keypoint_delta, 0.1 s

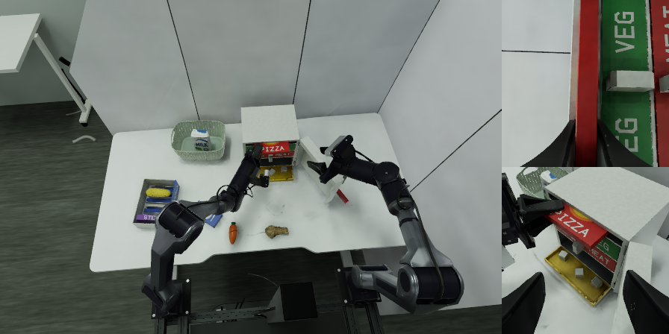R 188 759 448, -64 51 57, 67 0 74, 59. L 13 849 540, 43 0 90, 0 100 0, 12. Camera 1038, -2 88 48, 100 2 0

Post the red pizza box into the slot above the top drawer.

R500500500497500496503500503 L503498501503518499502486499
